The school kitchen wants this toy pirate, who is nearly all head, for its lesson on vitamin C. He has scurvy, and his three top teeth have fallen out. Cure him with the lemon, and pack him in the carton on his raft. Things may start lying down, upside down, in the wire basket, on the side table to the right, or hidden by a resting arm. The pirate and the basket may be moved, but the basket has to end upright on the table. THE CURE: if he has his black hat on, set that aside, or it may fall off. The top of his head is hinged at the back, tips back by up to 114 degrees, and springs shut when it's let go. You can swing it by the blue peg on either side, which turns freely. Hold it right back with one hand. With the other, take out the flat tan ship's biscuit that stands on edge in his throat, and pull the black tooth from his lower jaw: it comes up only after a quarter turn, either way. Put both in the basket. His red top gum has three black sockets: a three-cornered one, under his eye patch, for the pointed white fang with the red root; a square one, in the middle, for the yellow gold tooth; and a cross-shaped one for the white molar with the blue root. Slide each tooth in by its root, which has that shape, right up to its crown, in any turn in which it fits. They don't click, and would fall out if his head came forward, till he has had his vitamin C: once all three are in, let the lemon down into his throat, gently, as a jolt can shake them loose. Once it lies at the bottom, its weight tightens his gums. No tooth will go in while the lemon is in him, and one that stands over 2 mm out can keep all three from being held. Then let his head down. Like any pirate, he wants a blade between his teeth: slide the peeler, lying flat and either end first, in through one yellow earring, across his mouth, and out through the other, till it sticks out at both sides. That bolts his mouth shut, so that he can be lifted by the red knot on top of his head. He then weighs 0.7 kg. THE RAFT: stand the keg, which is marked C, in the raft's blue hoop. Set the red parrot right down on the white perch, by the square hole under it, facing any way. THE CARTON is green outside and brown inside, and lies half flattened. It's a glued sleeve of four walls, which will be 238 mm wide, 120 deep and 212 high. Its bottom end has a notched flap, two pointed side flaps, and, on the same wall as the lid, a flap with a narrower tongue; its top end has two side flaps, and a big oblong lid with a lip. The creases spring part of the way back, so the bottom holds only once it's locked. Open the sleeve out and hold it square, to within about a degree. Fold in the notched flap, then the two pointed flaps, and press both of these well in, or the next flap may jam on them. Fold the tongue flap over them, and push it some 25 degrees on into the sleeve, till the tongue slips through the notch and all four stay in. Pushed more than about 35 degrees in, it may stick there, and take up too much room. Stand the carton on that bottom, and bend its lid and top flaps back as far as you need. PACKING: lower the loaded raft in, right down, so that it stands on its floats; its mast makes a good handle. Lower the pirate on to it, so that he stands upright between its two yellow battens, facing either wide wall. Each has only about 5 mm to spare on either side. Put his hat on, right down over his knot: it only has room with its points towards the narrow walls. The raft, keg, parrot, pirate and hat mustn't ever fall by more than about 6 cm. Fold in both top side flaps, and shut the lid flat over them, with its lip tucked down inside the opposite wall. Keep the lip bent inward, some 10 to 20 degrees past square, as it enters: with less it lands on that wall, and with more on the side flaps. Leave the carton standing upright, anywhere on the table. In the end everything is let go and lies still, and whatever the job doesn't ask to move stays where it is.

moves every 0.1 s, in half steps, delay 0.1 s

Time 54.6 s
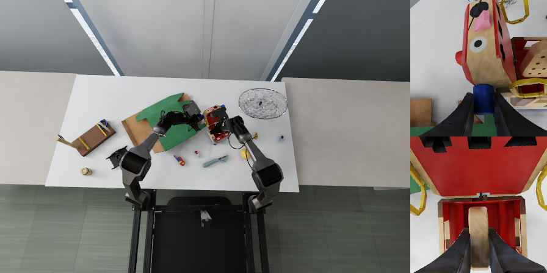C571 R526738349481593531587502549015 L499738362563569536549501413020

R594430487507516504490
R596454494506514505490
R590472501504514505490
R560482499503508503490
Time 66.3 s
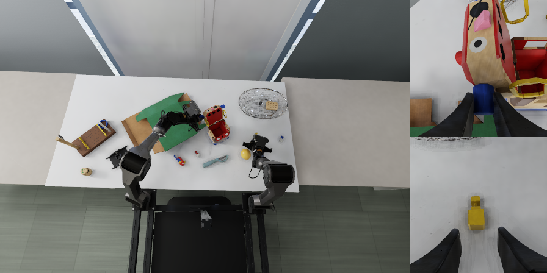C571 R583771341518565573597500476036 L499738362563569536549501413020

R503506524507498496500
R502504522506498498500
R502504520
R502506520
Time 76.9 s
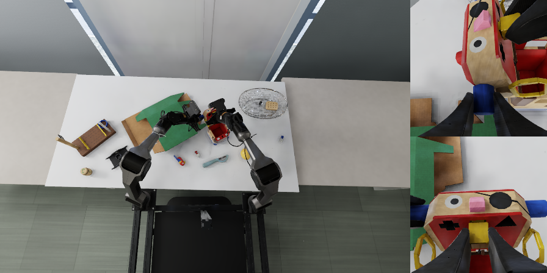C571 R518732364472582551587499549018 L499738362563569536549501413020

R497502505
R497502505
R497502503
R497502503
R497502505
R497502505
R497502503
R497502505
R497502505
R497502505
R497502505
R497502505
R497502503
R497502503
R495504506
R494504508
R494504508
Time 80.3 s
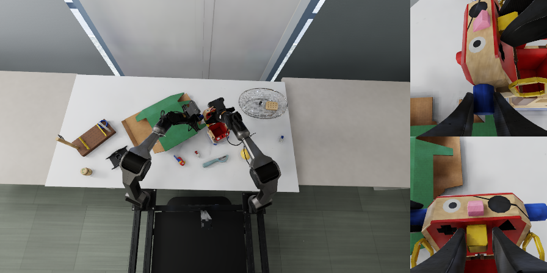C571 R517732365472581551587499549026 L499738362563569536549501413020

hold
R509478472501500502500
R520458448501500504500
R511456424506502515511
R498456409514504525511 L496504507
R491468421514504525506 L491504513500494500490
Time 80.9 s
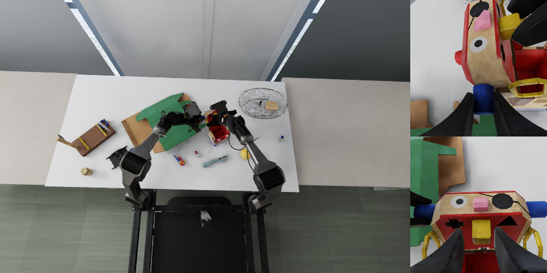C571 R518727356467575556588504547035 L500738360564569534546501411020

R482492424509504524500 L491504513500494500490
R481510420507504525500 L491504513500494500490
R479524414505504525500 L491504513500494500490
R481532420508500519500 L491504513500494500490
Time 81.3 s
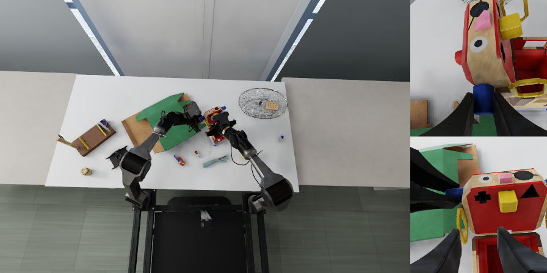C571 R515730346459568561588512546035 L500738360564569534546501411020

R483534428510496512500 L491504513500494500490
R484540432510494505500 L493502512500494500490
R484546432511490501500 L493502512500494500490
R483550430510488499500 L493502511
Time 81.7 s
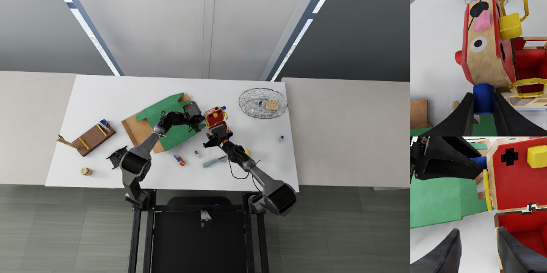C571 R511738336455562564587514548035 L500738360564569534547500411020

R489532447508490498500 L493500511
R491528455506492498500 L495500510
R494530458505492496500 L495500510
R490546447503492497500 L495500510
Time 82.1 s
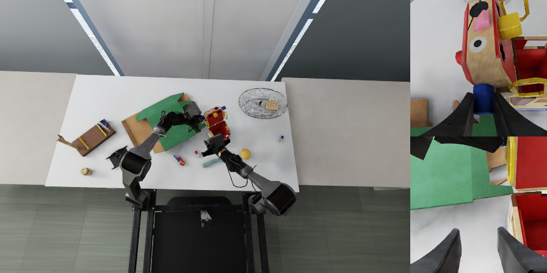C571 R508743329452559565585511552035 L500738360564569534547500412020

R488562439499492496500 L495500510
R487570435496492495500 L495500510
R494552452495496497500 L495500510
R493550450498496494500 L495500510
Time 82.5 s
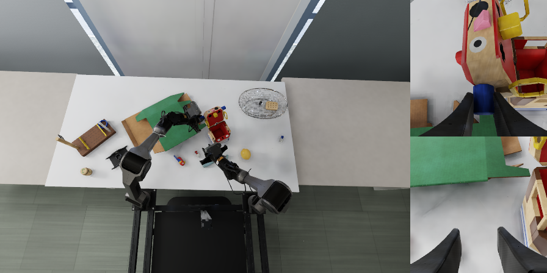C571 R505752320450558564582508556035 L500738360564569534547500412020

R492550450500496494500 L495500510
R492552446500494492500 L496500507
R495548454500494492500 L496500507
R498534465500494494500 L495500506
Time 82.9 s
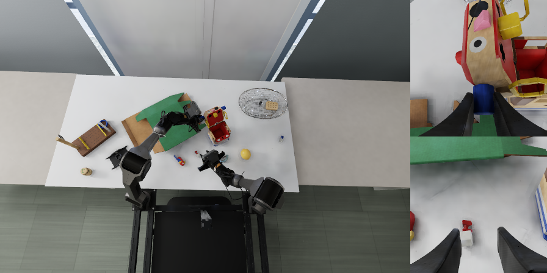C571 R503759314450558564581506558035 L500738360564569534547500412020

R498530478498496494500 L495500506
R498528486498498494500 L497500505
R497530488496498495500 L497500505
R495526491 L497500505
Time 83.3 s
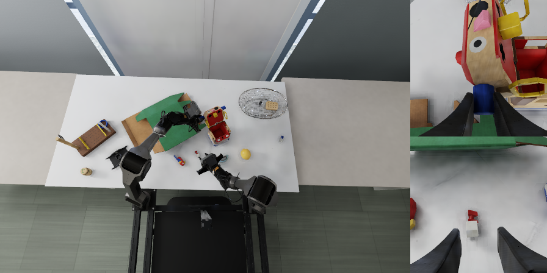C571 R502763312451558565580502560035 L500738360564569534547501412020

R493520492 L497500505
R492516494498498499500 L497500505
R490514495 L497500503
R490514495498496499500 L497500503
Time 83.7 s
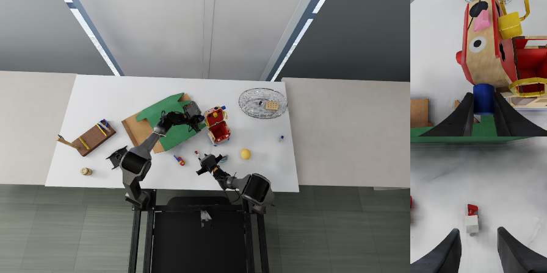C571 R501767312451558565581501559035 L500738361564569534547501412020

R491510492 L497498503
R493504492 L497498503
R495500491
R496500493 L497498503
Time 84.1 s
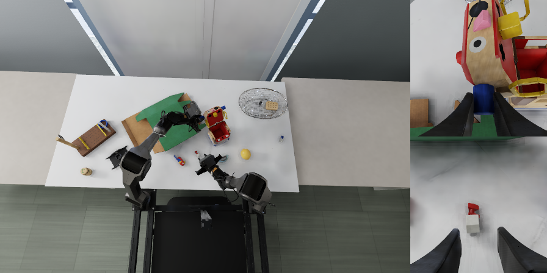C571 R500767312451558565580501559035 L500738361564569534547501412020

R496500493 L497498503
R495500491 L497498503
R497502490
R497502490
R498502492
R497502490
R497502490
R497502490
R498502492
R490512501498494499500
R483522507498494501500
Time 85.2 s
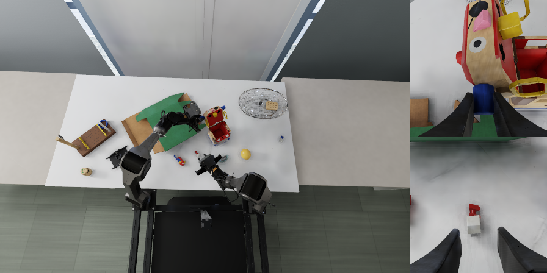C571 R499769312450558564579501561035 L500738361564569534547500412020

R481524512501492502500
R483520513501494502500
R489514512
R490510509
